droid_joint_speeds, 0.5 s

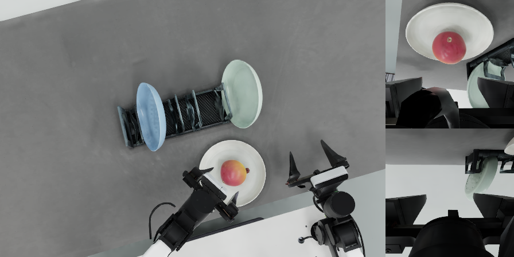R joints 1 2 0 -8 -1 -1, 237 -292 120, 98 5 -19, -5 100 0, 89. L joints -57 81 52 -11 3 2, 214 -43 135, 37 -66 -66, 87 49 0, 88. Camera 172 54 1327, 17 -5 -98, -27 -96 0

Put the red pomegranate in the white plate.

done
